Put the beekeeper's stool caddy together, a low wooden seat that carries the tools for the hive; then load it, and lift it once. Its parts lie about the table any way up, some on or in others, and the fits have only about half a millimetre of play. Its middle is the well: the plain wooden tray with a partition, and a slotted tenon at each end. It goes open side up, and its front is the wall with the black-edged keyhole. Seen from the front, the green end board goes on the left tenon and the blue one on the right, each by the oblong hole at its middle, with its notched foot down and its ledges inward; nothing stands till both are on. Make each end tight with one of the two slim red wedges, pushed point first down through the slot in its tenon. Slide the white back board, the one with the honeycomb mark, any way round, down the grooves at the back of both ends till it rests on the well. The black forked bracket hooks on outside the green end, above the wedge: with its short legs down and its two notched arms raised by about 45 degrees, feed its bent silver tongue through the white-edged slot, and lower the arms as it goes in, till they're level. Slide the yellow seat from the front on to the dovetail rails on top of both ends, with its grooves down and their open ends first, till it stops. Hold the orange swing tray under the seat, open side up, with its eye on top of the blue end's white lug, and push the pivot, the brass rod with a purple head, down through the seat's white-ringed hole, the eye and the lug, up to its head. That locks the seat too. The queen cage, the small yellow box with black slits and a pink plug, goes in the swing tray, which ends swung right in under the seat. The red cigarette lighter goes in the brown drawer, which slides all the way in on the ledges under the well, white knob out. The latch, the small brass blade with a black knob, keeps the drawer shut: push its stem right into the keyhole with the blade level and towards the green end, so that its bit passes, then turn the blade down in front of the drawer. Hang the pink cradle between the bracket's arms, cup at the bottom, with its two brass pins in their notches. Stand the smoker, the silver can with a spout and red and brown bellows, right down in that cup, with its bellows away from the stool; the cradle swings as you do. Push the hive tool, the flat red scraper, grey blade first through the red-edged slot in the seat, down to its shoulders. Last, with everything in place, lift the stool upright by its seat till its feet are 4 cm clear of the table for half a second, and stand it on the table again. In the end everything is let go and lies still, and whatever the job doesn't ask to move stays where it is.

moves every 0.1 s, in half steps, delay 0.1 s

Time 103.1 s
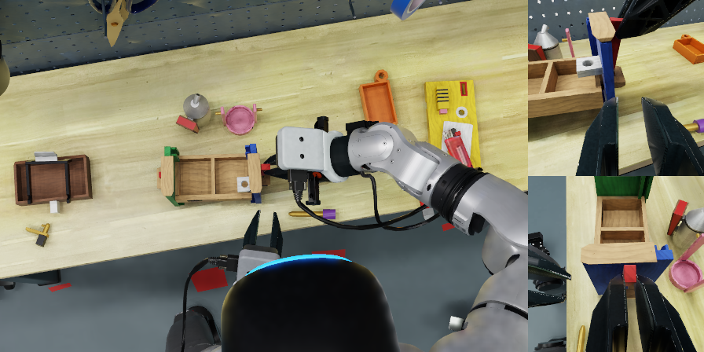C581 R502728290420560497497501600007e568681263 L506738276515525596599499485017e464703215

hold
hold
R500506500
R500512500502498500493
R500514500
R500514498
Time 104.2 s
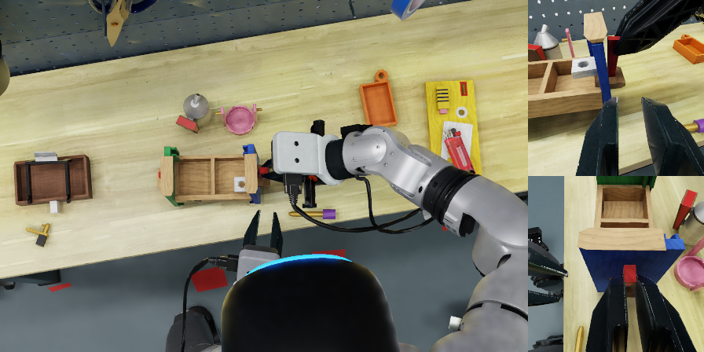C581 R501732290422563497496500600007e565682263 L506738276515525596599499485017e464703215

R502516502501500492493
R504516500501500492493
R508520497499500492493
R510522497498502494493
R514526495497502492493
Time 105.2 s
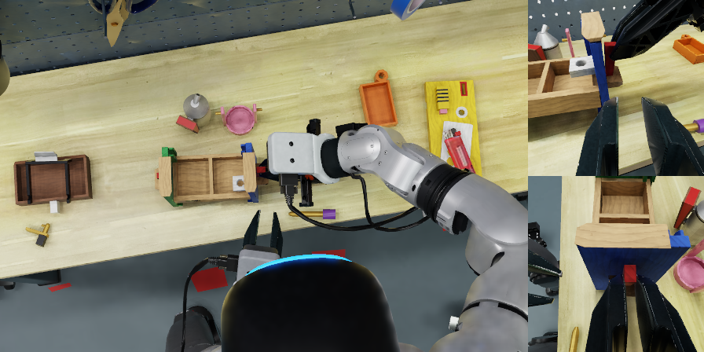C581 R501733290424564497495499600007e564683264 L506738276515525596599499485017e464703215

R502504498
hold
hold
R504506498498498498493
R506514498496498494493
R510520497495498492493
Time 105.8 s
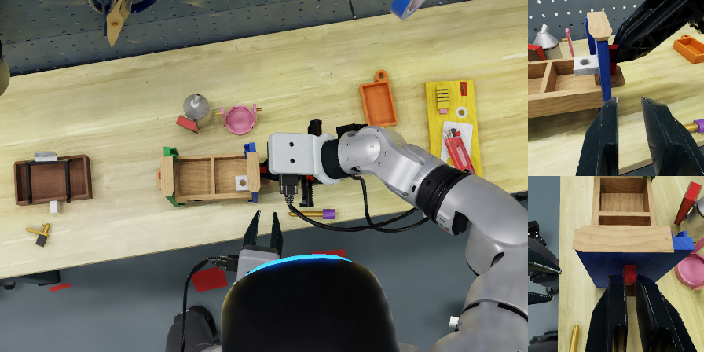C581 R501735290424565497495500600007e564683264 L506738276515525596599499485017e464703215

R512520495497498492493
R512516495496500494493
R514518495496500494493
R519524493497502490493
R517524493497502490493
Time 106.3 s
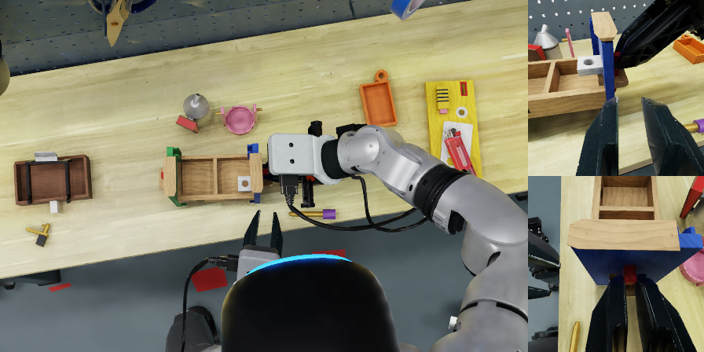C581 R501736290425566495494500600007e563683264 L506738276515525596599499485017e464703215

R519528489495502490493
R523532488495502488493
R523534488493500487493
R525538486493502485493
R527540484491502483493
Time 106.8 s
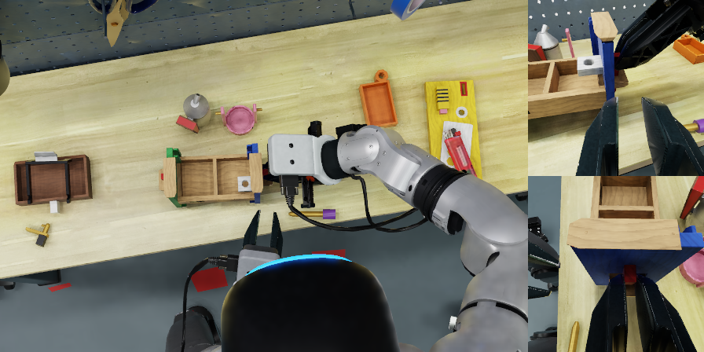C581 R501736290425566495494500600007e562683264 L506738276515525596599499485017e464703215

R529542484493504483493
R531542484491504483493
R500500500500500500493
hold
R502504498
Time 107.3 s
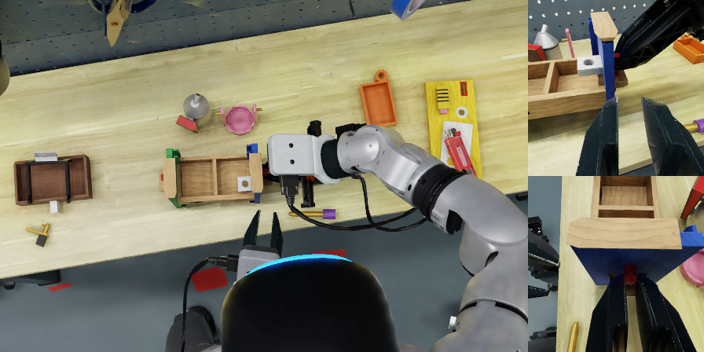C581 R501736290425566495493500600007e562683264 L506738276515525596599499485017e464703215

R504506498
R500502500500500500493
R496496500500500502493
R496496500500500502520
R498498500500500502520
R498498502500500502515
hold
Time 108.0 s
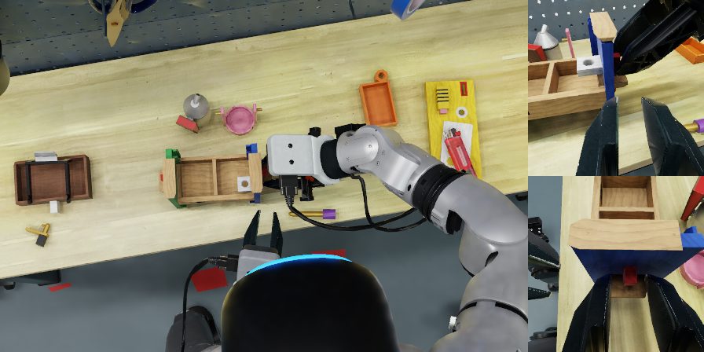C581 R501736290425565495493500600025e562683264 L506738276515525596599499485017e464703215

hold
hold
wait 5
L474472504496498502500
L447446508494496502500
L419430512492494501509
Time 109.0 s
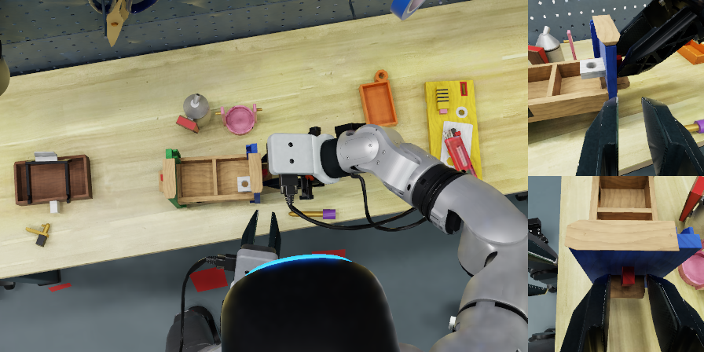C581 R501736290424565495493500600026e562684264 L504736276515526595599500485017e462701215

L409430515492492499509
L409444515492492499511
L417458516492492497507
L425468515494492498500
L421478514494492500507
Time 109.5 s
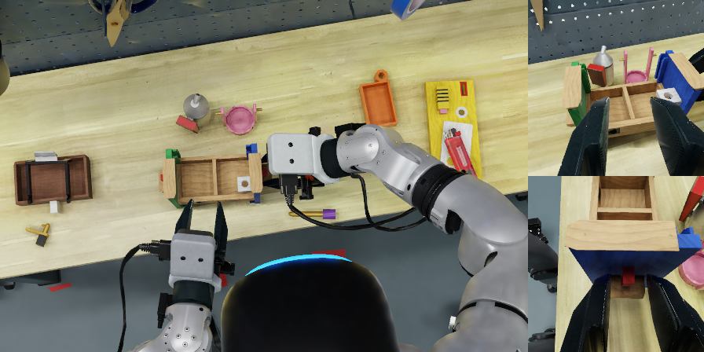C581 R501736290424565495493500600026e562684264 L485725278510533594599501489031e445690213

L417484516494492500507
L414490518496492500500e474454492
L414498518496492500505e483464491
L410506520496490502505
L410508522498492506500
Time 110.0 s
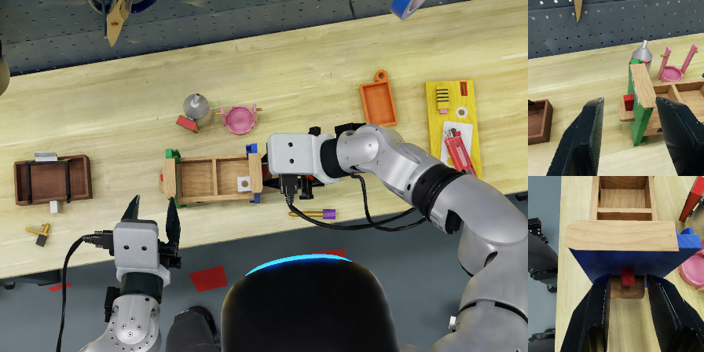C581 R501736290424565495493499600026e562684264 L469725279506539592600499493040e439681212

L412518520498492506500
L413528518496492506500
L413530516496492504500
L414534518498492504500
L420534518498492504500
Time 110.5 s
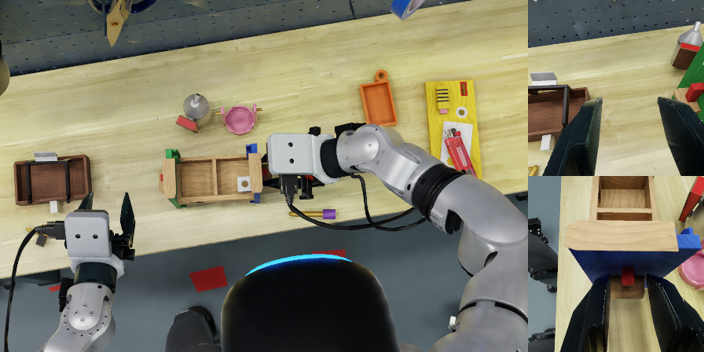C581 R501736290424565495493499600026e562684264 L453732282503544590600499497042e438679213

L427534517498492506500
L439522512500494506500
L449518510502494506500
L455514511502494506500
L459512511502494506500
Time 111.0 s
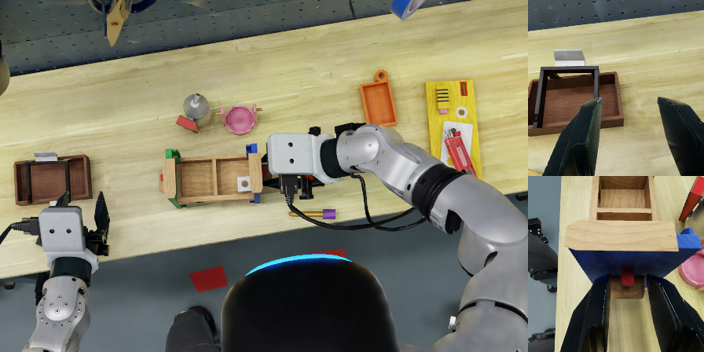C581 R501736290424565495493499600026e562684264 L444740283501547588600500500042e440684215

L461510509502494504500
L465506508502496504500
L467502508502496504500
L467500508502496504500
L469502510502494504500
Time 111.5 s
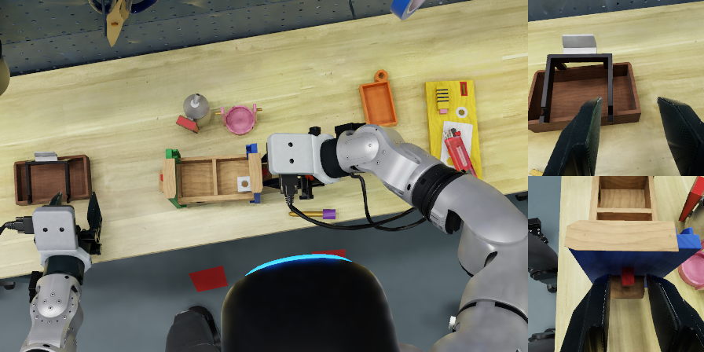C581 R501736290424565495493499600026e562684264 L441744284500548588600500500042e442687217

L467500508502494504500
L471496508504494504500
L475492506504496504500
L479488509504496504500
L479486509504496504500
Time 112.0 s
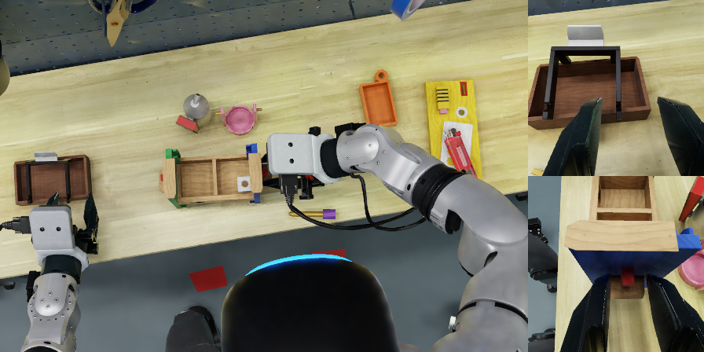C581 R501736290424565495493499600026e562684264 L439746284499548587600500501042e443688217

L479486509504496504500
L479486509504496504500
L484490505
L488494503
L492498501
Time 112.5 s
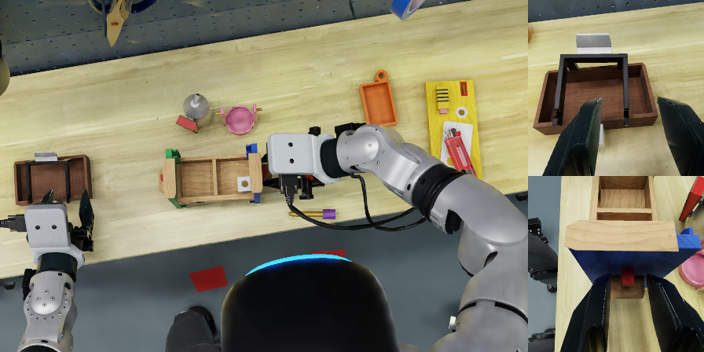C581 R501736290424565495493499600026e562684264 L437745285498547588600501502042e443688218

L496498500
hold
hold
hold
hold
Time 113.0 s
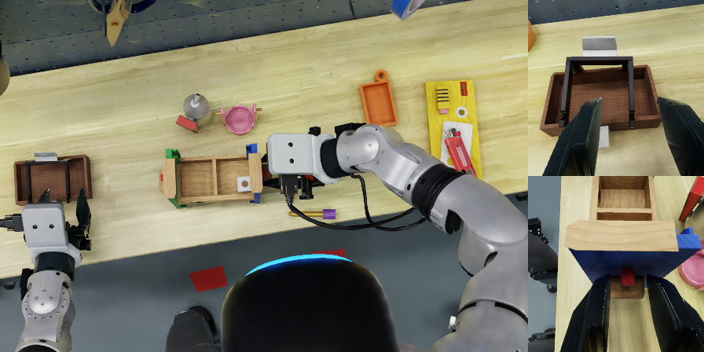C581 R501736290424565495493499600026e562684264 L437745285497547588600502503042e443688218

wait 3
L500502506500502500487
L501504512500502498487
L501506516500502498492
L503508516
L503508516498502496500
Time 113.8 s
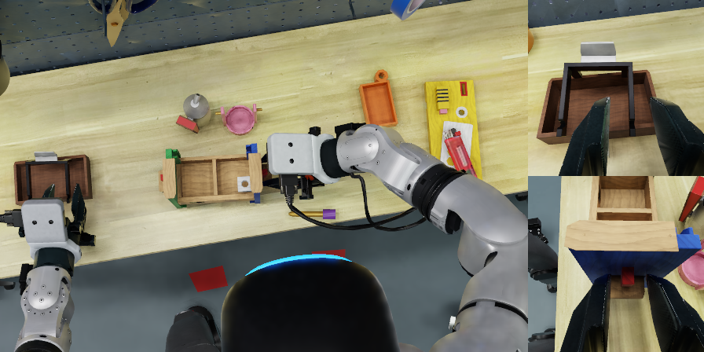C581 R501736290424565495493499600026e562684264 L437745287498546589600502502030e443689219

L503508514
L503508514
L503510516
L503512516
L503512514
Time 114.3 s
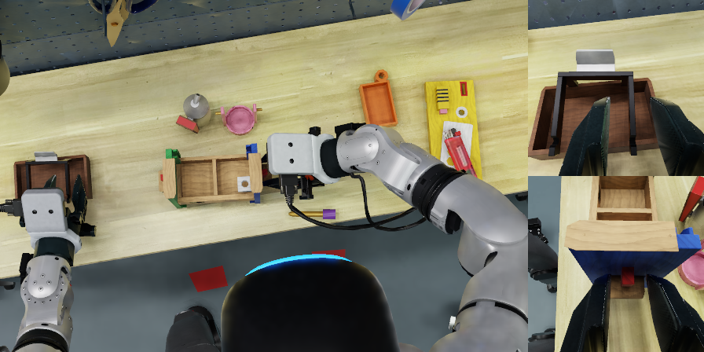C581 R501736290424565495493499600026e562684264 L437746290499546589600500501030e444690222

L501510508
L504506506
L504504502
L506504502500502498470
L506502504500502498470
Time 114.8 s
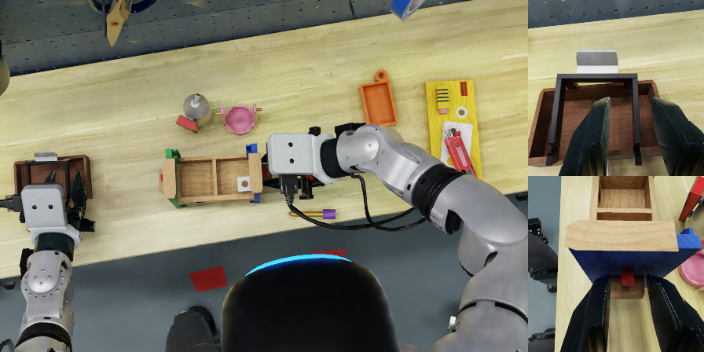C581 R501736290424565495493499600026e562684264 L436747291499547588600500502023e446691224

L506502504500500500484
L504500504
L504500502
L504500500
hold
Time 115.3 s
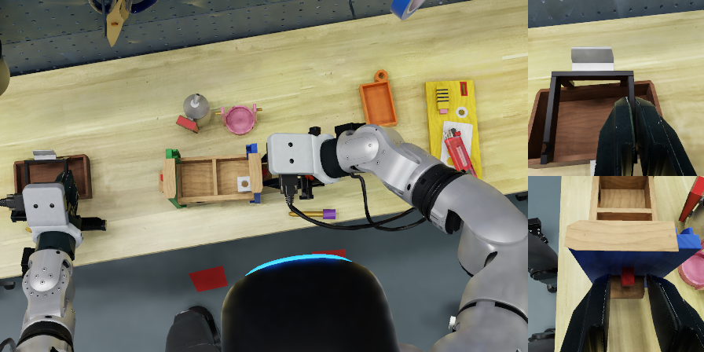C581 R501736290424565495493499600026e562684264 L437747292499546589600500502004e446692224

hold
hold
hold
R512486499 L502480498496504502497
R524470500 L506460496494508506497
R512464499497502490540 L516458495487520511497
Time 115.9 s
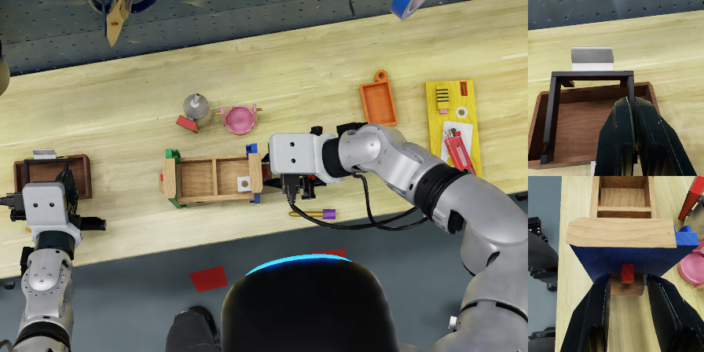C581 R502735290425566495493499600026e563683264 L436745291499548588600502500004e444690223

R486466495495502484540 L529472494483528513497
R482480493495502488540 L529486490479532519497
R496496494495502492522 L527490490476534520497
R504502498496504498510 L527490492476534520497
L525492490476536520497
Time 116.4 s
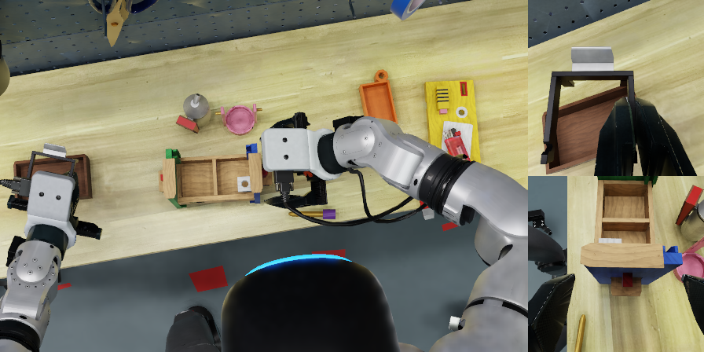C581 R501730290430571494493501600081e565678266 L441739289511562578596514475004e437678223

L525494488476536520497
L523492488476534522497
L523490488476534522497
L521490485476534522497
L519492485476534522497
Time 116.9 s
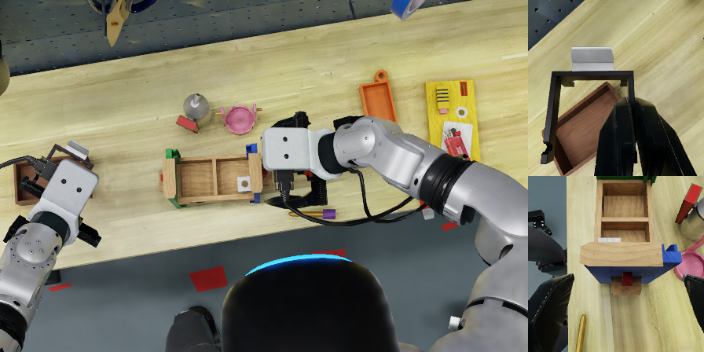C581 R501730290430571494493501600081e565678266 L445737287519575563584521450004e434671226

L519492485476534522497
L519490487476534522497
L517490487476534522497
L515490487476534522497
L513490487476534524497
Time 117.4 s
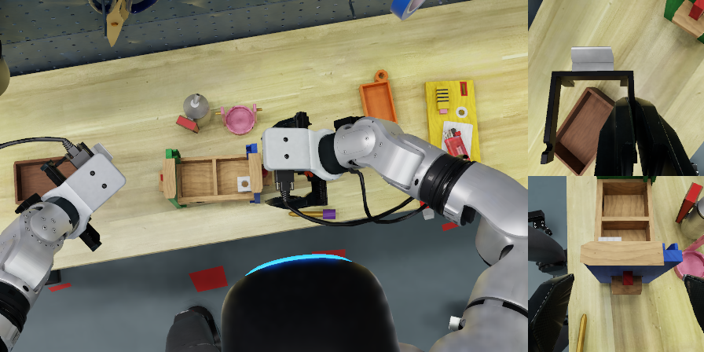C581 R502730290430571494494502600081e565678266 L449734284521587544564522426004e434667230

L513490487478534524497
L515490487478534524497
L519490487476534522497
L519488489476534522497
L517490489478534523497
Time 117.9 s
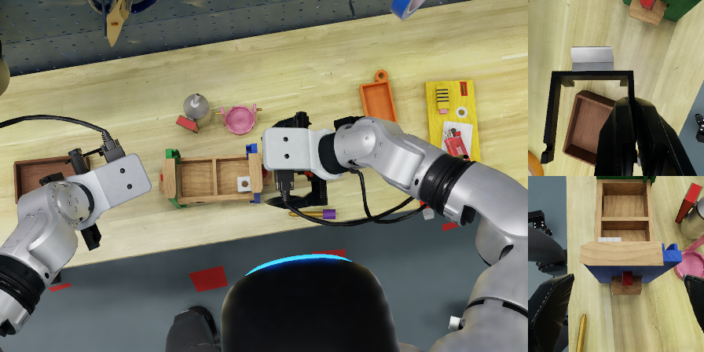C581 R502730290430571494494502600081e565678266 L452731281514596523538516409004e435665235

L515490489478534523497
L517488489478534523497
L519488491478534523497
L513492493487522517497
L510494497493514512497
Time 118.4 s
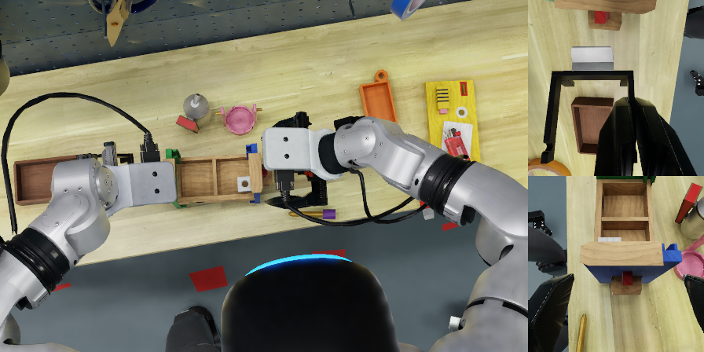C581 R502730290430571494494502600081e565678266 L456729279502600504512504401004e438665242

L512494501496508506497
L520492507498508504497
L520492507498508504497
L520492505498508504497
L516492507500508504497
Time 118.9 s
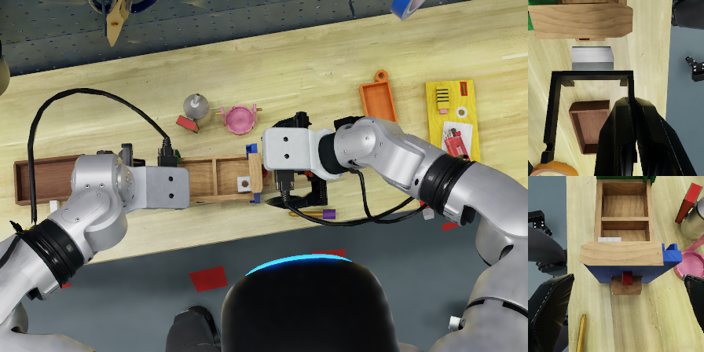C581 R502730290430571494494502600081e565678266 L459728278498600499505499400004e439666245

L512494507
L505494508
L505494508
L505492510
L505492510
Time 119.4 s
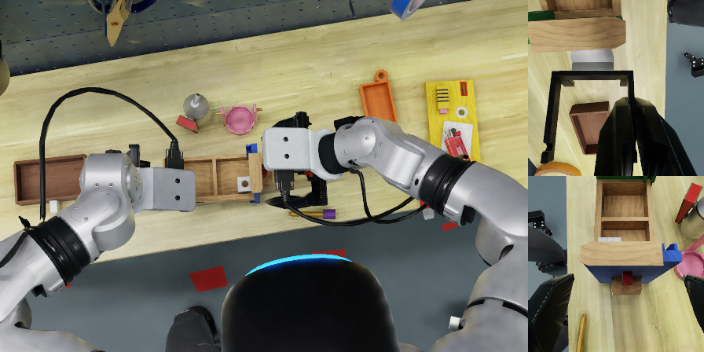C581 R502730290430571494494502600081e565678266 L460728277496600498502498400004e440666247

L503494508
L504496506
L504498504
L502498502
hold
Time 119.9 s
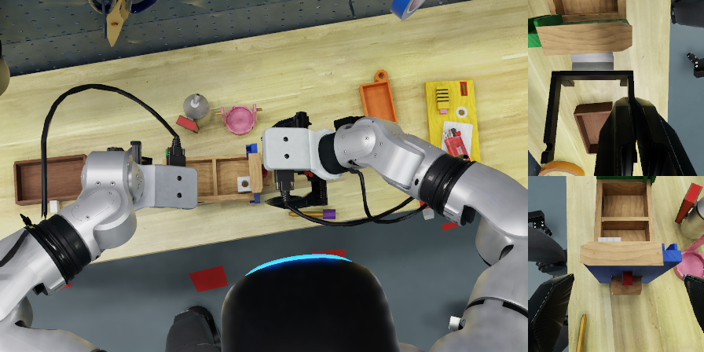C581 R502730290430571494494502600081e565679266 L460727278496600499502499400004e440666247

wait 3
R488512501
R476526500
R470532500
R478532500
R490522501
